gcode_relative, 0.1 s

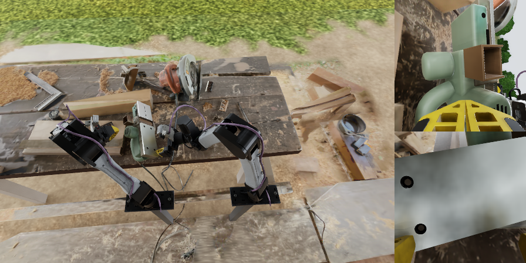R 252 187 75, 6 93 -37, 100 -6 0, 90. L 303 383 116, 56 -75 -34, 1 -41 91, 0. Camera -198 22 935, 50 -2 -87, -5 -100 -1

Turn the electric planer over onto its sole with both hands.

T1 G91 G1 X5.7 Y-0.7 Z-0.6 A0.0 B-0.3 C0.8 S89.6
T2 G91 G1 X-4.6 Y0.0 Z-3.3 A0.0 B0.0 C0.0 S0.5
